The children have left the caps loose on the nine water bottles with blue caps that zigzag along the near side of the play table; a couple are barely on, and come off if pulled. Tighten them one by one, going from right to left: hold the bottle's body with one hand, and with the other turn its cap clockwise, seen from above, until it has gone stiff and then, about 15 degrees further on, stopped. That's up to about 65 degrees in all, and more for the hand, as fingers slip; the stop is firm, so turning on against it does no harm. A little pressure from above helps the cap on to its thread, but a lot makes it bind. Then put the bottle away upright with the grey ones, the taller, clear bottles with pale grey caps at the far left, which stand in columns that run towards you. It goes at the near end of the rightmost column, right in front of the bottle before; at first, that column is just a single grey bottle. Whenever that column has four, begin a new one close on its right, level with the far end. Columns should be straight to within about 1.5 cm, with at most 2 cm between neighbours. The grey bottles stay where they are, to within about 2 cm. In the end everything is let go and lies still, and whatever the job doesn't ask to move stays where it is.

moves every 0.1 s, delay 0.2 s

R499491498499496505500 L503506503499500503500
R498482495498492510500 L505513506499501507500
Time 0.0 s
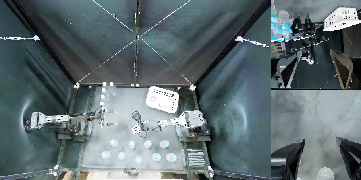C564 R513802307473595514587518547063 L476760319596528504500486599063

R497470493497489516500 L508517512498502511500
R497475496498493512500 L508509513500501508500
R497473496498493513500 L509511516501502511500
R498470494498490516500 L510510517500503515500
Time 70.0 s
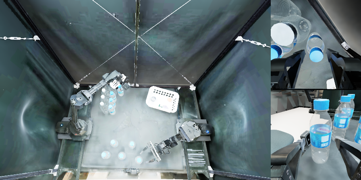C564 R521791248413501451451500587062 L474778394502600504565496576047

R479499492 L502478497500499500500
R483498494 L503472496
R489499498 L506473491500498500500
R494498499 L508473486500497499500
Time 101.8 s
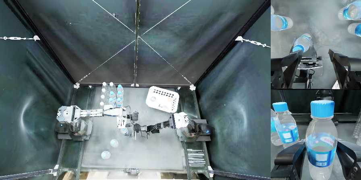C564 R482789301400504496496500600049 L485766312499600500497500600058

R500489510500501503490 L504503490501497499500
R500489509 L503504491
R500489512500502503490 L502505492500499500500
R500489512499502503490 L501506493
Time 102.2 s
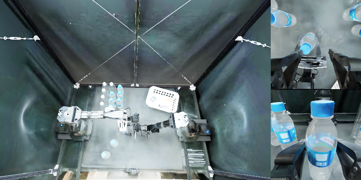C564 R482789302400504496496500600049 L486766309500600500493500600058

R500489509499502503490 L500506496
R500489508500502503490 L500507496501500500500
R500489505 L499509495500499501500
R500489504 L499510496
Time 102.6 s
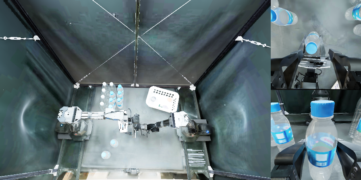C564 R482789304400504497497500600049 L487767308500600500492500600058

R500489504 L499511496
R500489503 L498508497
R500491503 L498505497
R500492503 L498504498
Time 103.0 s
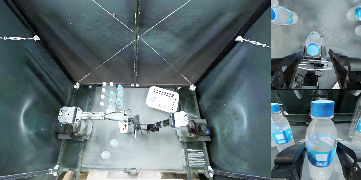C564 R482789304400503498498500600049 L487770307500600500490500600058

R500496502 L498503497
L498503498
L499503497
L499502499
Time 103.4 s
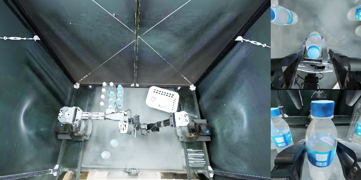C564 R481787305400501498498500600049 L486770307500600500491500600058

hold
hold
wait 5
L501500499500501500490
L501500499500500500490
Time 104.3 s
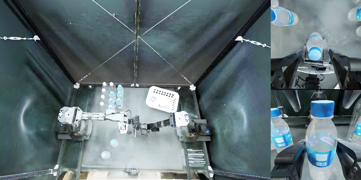C564 R481787305400501499499500600049 L486771307499600500491500600058

L501499499500500500462
L501499499500500500467
L501498499500500499481
L501499500500500499488
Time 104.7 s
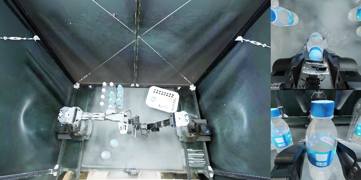C564 R481787305400501499499500600049 L486771306499600500491500600029

L501500500500500500488
L501500500500500500488
L502500501500519499490
L502500501500538499490
L502500501500549499490
L502501501500551500490
